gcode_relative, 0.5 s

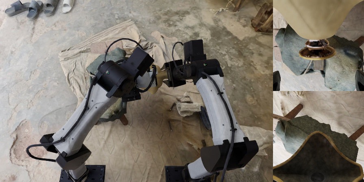R 409 -127 428, 38 46 -81, -84 -21 -51, 53. L 345 23 482, 48 -2 -88, -87 -17 -47, 92. Camera 56 -10 1031, 41 1 -91, 1 -100 0

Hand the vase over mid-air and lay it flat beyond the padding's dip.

T1 G91 G1 X-0.2 Y-0.5 Z-0.1 A0.2 B0.2 C-0.2 S31.9
T2 G91 G1 X6.6 Y-2.5 Z-13.7 A-0.2 B-0.3 C-0.1 S91.2
